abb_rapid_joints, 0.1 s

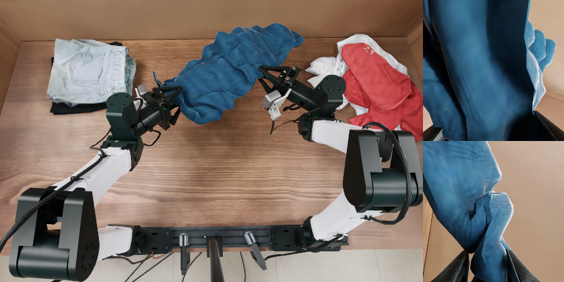R joints -1 109 49 64 -58 -79, 448 -122 228, 56 83 4, 10 -11 99, 27. L joints -5 89 37 33 39 -92, 396 112 191, 68 -69 -25, 35 0 94, 55. Camera 62 27 790, 31 -1 -95, -2 -100 0
T_ROB_R: MoveAbsJ [-0.6,109.0,48.8,63.8,-57.6,-78.9], vmax, fine, tool0;
T_ROB_R: g_MoveTo 27.1;
T_ROB_L: MoveAbsJ [-5.5,89.0,36.7,33.2,39.3,-91.5], vmax, fine, tool0;
T_ROB_L: g_MoveTo 55.2;

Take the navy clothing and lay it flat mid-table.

T_ROB_R: MoveAbsJ [-0.6,109.0,48.8,63.8,-57.6,-78.8], vmax, fine, tool0;
T_ROB_R: g_MoveTo 0.0;
T_ROB_L: MoveAbsJ [-5.7,89.2,38.5,32.4,39.2,-92.2], vmax, fine, tool0;
T_ROB_L: g_MoveTo 14.6;
